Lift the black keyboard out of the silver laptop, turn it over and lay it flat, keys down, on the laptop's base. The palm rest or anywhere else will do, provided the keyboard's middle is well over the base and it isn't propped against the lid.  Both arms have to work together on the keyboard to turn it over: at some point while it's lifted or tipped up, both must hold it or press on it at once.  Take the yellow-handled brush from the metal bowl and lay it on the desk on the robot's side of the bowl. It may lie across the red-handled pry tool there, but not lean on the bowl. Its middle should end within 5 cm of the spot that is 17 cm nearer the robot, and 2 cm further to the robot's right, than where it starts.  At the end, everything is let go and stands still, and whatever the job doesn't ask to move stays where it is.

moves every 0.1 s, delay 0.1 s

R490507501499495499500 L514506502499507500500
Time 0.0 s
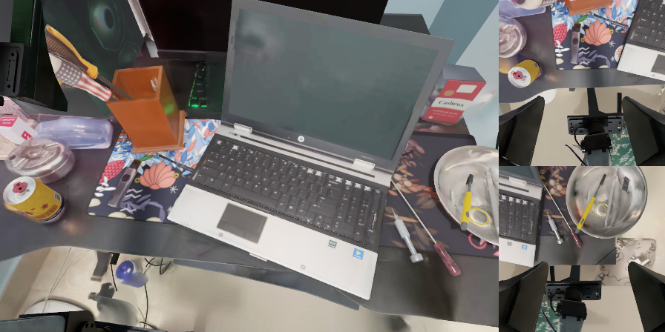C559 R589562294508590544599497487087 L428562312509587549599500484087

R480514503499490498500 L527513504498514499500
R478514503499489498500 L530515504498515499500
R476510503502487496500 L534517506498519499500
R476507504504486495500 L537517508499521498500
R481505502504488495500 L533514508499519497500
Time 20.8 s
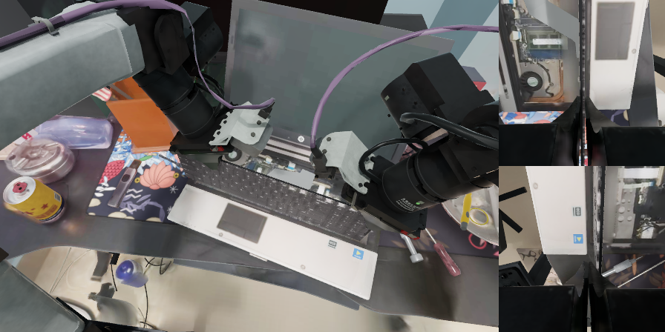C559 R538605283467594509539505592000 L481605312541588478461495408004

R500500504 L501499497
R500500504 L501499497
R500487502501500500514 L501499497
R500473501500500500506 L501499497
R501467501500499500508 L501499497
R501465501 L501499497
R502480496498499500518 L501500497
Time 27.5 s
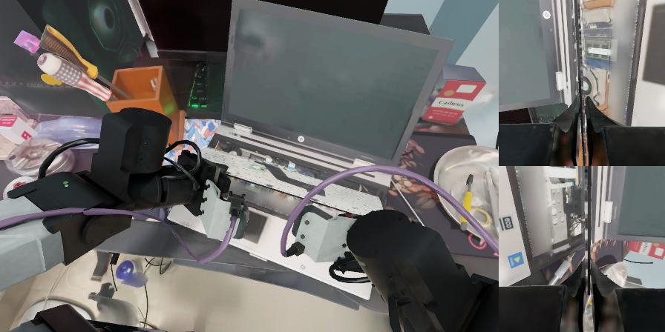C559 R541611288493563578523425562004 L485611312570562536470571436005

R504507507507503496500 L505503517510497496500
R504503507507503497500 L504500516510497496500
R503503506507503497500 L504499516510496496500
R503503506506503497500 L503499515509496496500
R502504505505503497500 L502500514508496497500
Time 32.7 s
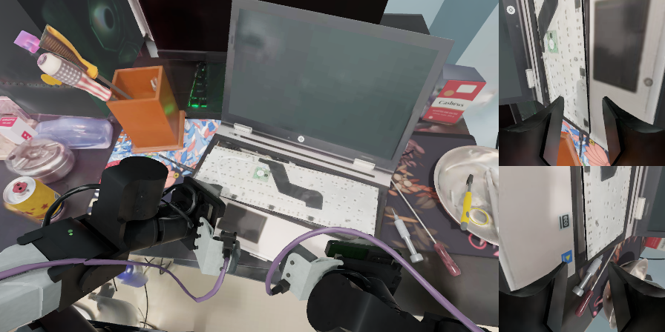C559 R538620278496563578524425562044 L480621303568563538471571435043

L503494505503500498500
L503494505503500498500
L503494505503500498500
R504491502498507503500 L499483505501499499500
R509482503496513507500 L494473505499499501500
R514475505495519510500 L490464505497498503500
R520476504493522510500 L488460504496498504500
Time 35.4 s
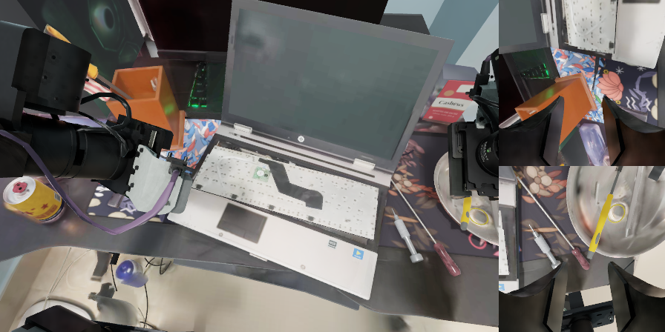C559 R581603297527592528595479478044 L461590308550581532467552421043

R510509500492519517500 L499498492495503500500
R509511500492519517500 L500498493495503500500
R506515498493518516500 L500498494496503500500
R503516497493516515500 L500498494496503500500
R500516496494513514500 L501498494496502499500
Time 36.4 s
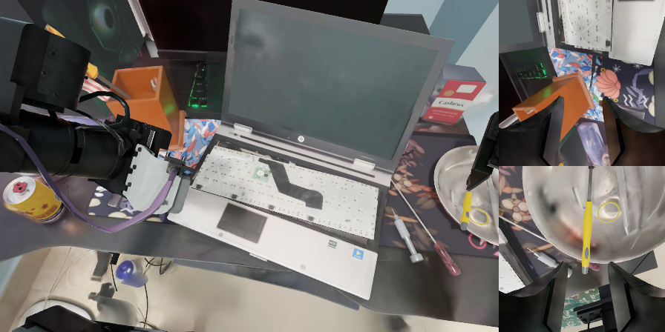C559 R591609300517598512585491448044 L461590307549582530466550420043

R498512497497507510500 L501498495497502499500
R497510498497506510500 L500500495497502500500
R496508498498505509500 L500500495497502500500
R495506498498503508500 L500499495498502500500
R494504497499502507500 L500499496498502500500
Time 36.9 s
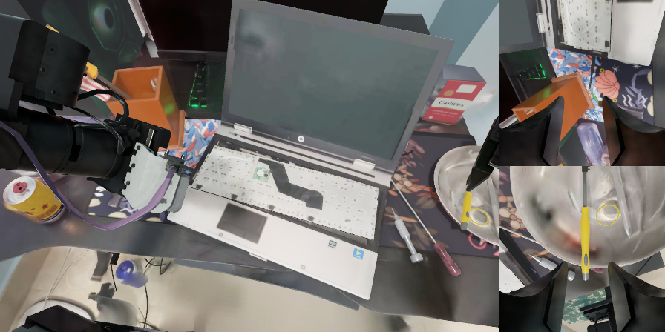C559 R592611300514599509582493443044 L461590307549582530466549420043

R494504496499501507500 L500499496498502500500
R494504496498501507500 L500499496498502499500
R494504496498501507500 L500499496498502499500
R494504496498501507500 L501499496498502499500
R494505496498501507500 L501499495498502500500
R494505495498501507500 L501499495498502500500
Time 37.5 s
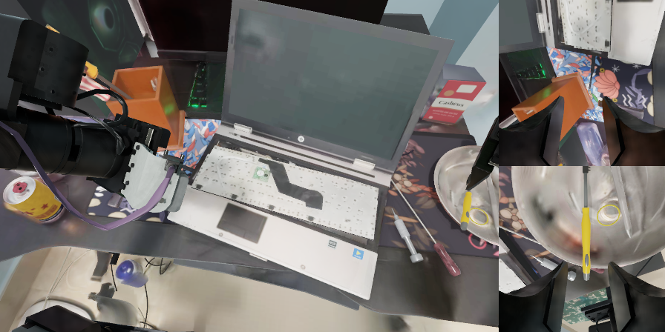C559 R592611300513599509581494442044 L461590307549582530466550420043

R495504496498501506500 L501499495498502500500
R495503496499500505500 L501499496498502500500
R495503495498500505500 L501499496498502500500
R495503495498500504500 L501499496
R496503495498501504500 L501499497
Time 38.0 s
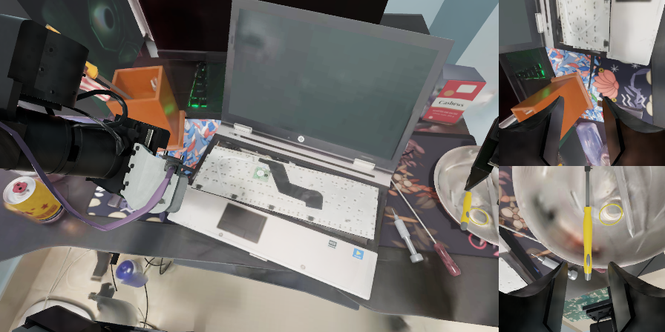C559 R591611300512599509581495442044 L461590307549582529466549420043

R496503495498501504500 L501499497
R496503495498500504500 L502499497
R496503495498500504500 L501499497
R496503495498500504500 L501499497
R496503495498500504500 L501499497
R496503495498500504500 L502499497
R496503495498500504500 L502499497
R496503496499500504500 L502499498
R497503497499500503500 L501499498
R498503497 L501499498
R498503497 L502499498
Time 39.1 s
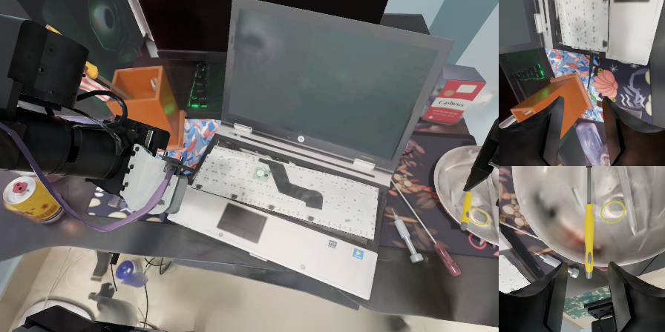C559 R591611300510599509581497441044 L461590307549582529465549420043

R498503497 L502499498
R498503497 L501499498
R499513498497500502500 L501499499
R499522498496500503500 L501499499
R500524498496500503500 L501499498
R500525499498500502500 L501499498
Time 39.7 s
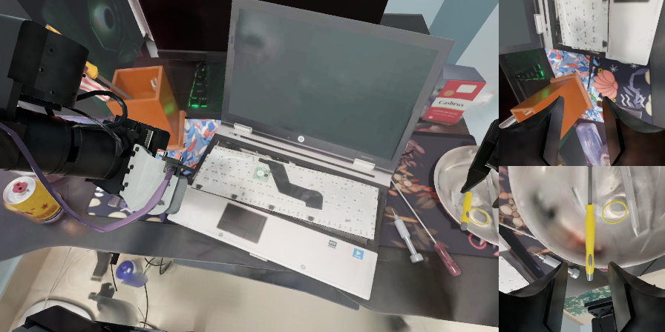C559 R590615299507600504581496441044 L461590307549582529465549420043

R501522503500500501500 L501499498
R501520505 L501498499
R502516505 L501499499
R502514504 L501499499
R502514504
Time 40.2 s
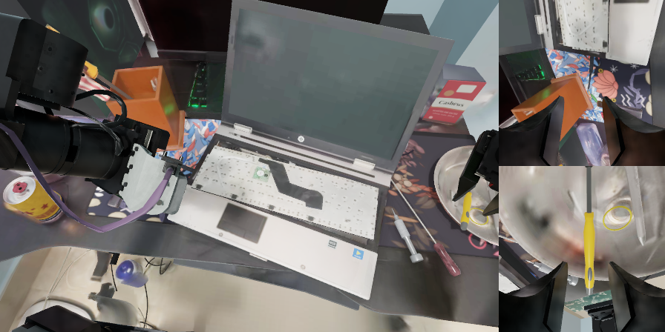C559 R591620299506600503581496441044 L461589306550582528465549420043

R501515503
R501515503
R501514503
R501515503
R501513502
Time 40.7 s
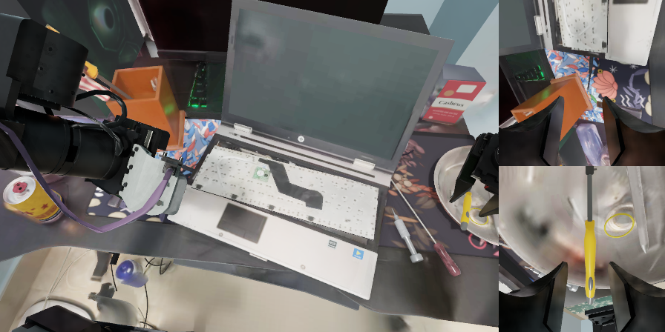C559 R591623299506600503581497441044 L461589306550582528465548420043

R501510502
R501508503
R501507502
R501507502
R501507501
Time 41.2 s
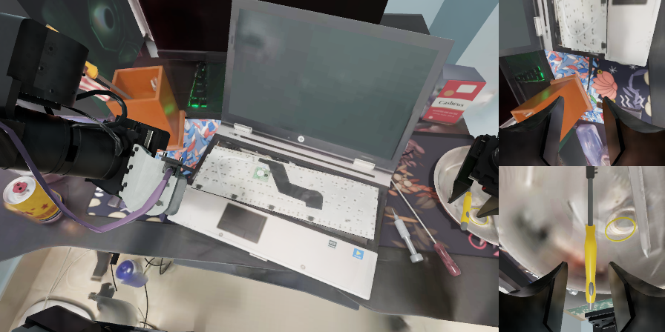C559 R591624300507600503580497441044 L461589306550582527465548420043

R501507501
R501507501
R500507501
R500507501
R500506501
R500505501
R500505501
R500504500
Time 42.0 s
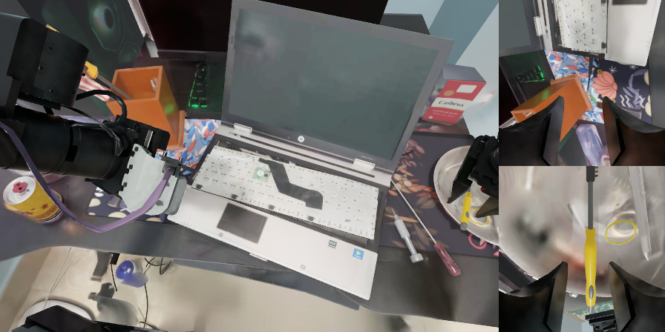C559 R591625300507600504580497441044 L461589306550582527465548420043

R500503500
R500503500
R500503499
R500503500
R500503499
R500503499
R499503499
R499503499
R499503499
R499502500
R499502499
R499502499500499501460
R499502499499499501460
R500502500500499501475
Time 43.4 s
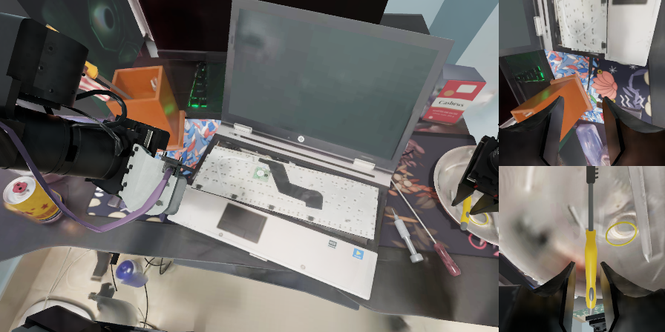C559 R591625300506600504580497441010 L461589306550582527465548420043

R500502500500499500492
R500502500500499500492
R500502500500499500492
hold
hold
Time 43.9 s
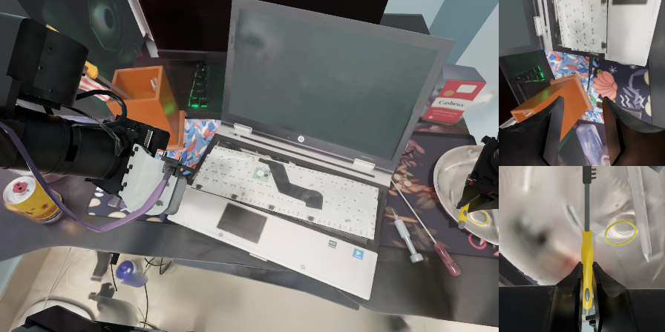C559 R591625300506600504580497440009 L461589306550582527465548420043

hold
hold
hold
R499501499
R499501499
R499501499
R499501499
R499501499
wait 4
R499489499503500498492
R499477498506501495492
R500467495510502493492
R501458494512504490492
R502458495513505489492
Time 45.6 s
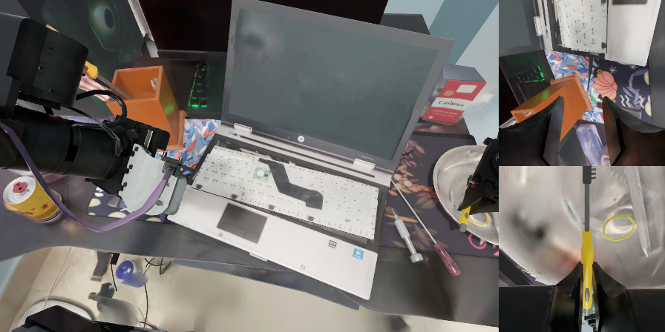C559 R590622298508599508581499441009 L461589306550582527465548420043

R503463494512507489492
R503475485510511489492
R503482479509515489492
R503484471509520489492
R504483469510523488492
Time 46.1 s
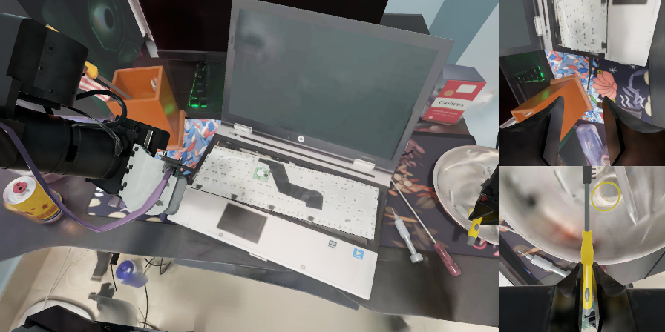C559 R588617288516598513576497435009 L461589306550582527465548420043

R506483479510521489492
R505484477509522490492
R505486471508524490492
R504488469507522491492
R503487465507523491492
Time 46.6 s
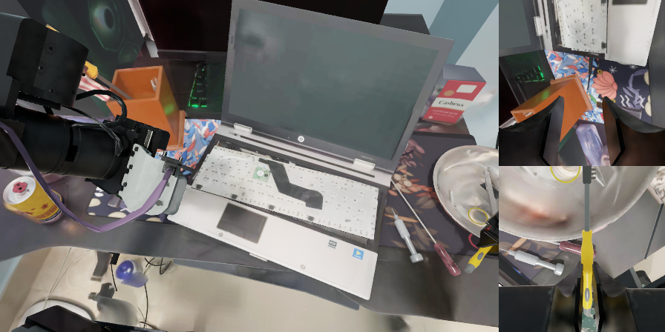C559 R587616277526595516559497420009 L461589306550582527465548420043

R503488461505524491492
R503490467503520492492
R504491471502518493492
R505493474502516494492
R504507477502512494492
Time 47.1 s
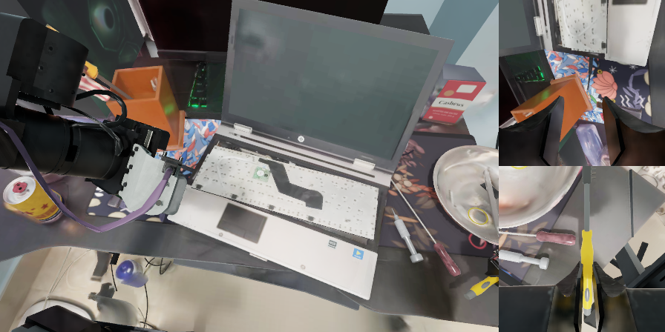C559 R586616266532594513544497410009 L461589306550582527465548420043

R504518482502509494492
R505524489502507494492
R508520500505506494492
R510513510509505493492
R511508514510505492492
